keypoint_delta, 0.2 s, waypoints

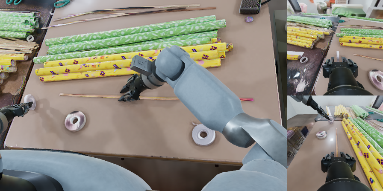R -289 835 503, -74 66 13, 17 0 99, 30. L -644 794 495, -5 70 71, 100 0 6, 37. Camera 845, -21 84 50, 97 24 0

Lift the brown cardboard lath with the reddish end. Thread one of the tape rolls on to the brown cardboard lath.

R501503501505500528496500469 L500501500463502496537503500
